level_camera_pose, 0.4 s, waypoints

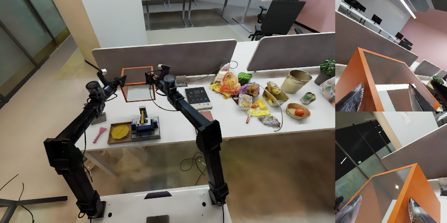R -114 466 670, -62 -6 78, 61 59 53, 64. L -279 466 651, 46 -5 89, 71 -57 -40, 64. Camera 831, -3 77 64, 100 3 0
R471617417438494578561559553064 L430616413546495589571443460064

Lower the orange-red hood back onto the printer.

R465615405431492572555558560063 L439616403555493583567444451063
